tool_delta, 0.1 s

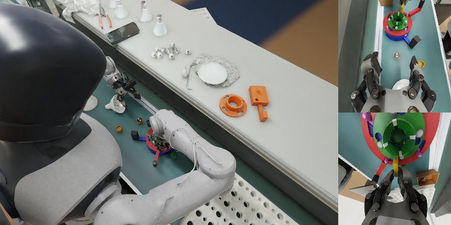R -24 954 382, -1 100 -1, 91 1 42, 10. L -198 903 608, 59 58 -56, -69 -1 -73, 79. Camera 1065, 0 85 52, 100 0 0

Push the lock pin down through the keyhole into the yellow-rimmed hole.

R499501506500500500490 L500500500500500500501
